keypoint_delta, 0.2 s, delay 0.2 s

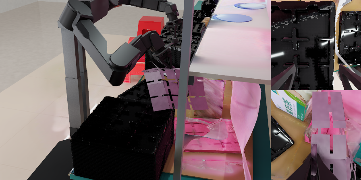R 169 600 1542, 54 84 -10, 27 -29 -92, 8. L 271 607 2145, 26 94 -20, -54 -2 -84, 79. Base. Camera 899, 0 43 90, 100 0 0

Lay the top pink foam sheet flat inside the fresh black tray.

R486489508502498492499502509 L500500500498500496502500504 B500500500
